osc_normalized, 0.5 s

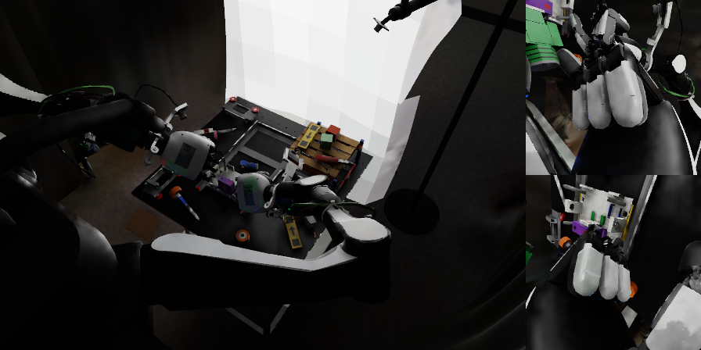R 381 -106 54, 27 0 -96, 31 -95 8, 79, tips 33 123 72, 35 18 80, 23 74 6, 39 72 -7, 54 70 -19. L 301 43 167, 7 9 -99, 14 -99 -8, 25, tips 36 -99 73, 36 -47 76, 19 -74 13, 34 -73 -1, 49 -73 -14. Camera -164 -429 899, 55 34 -77, 53 -85 0

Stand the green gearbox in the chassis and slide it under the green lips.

[0.000, 0.000, 0.000, 0.000, 0.000, 0.000, -0.79, 0.000, 0.000, 0.000, 0.000, 0.000, 0.000, 0.000, 0.000, 0.000, 0.000, 0.000, 0.000, 0.000, 0.000, 0.000, 0.195, 0.034, 0.024, -0.025, 0.522, -0.033, 1.00, 0.000, 0.000, 0.000, 0.000, 0.000, 0.000, 0.000, 0.000, 0.000, 0.000, 0.000, 0.000, 0.000, 0.000, 0.000]
